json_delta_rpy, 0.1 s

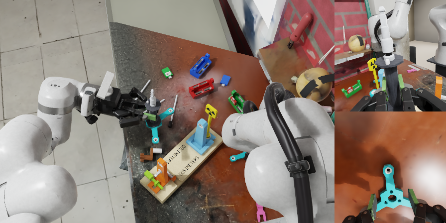R 456 -359 28, 0 1 -100, -56 83 1, 63. L 581 -45 219, -50 -87 0, -87 50 0, 23. Camera 2 62 1208, 50 -13 -86, -25 -97 0

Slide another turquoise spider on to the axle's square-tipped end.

{"right": {"position": {"x": 0.3, "y": 0.4, "z": -2.5}}, "left": {"grip": 0.00}}
